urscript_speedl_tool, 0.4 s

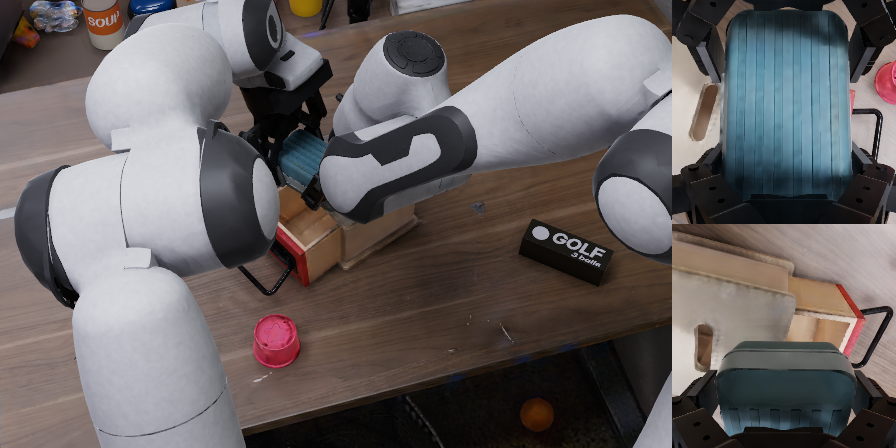R -4 1033 849, -27 94 22, -61 1 -79, 85. L -54 1033 888, 27 94 -21, -62 0 -79, 74. Camera 1212, 0 80 60, 100 0 0

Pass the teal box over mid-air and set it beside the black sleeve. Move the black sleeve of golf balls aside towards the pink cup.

speedl(in_tool([-0.001, 0.004, 0.000, 0.00, 0.00, 0.01]), a=5) # right
rq_move(1) # right
speedl(in_tool([-0.001, -0.001, 0.000, 0.00, 0.00, 0.00]), a=5) # left
rq_move(151) # left
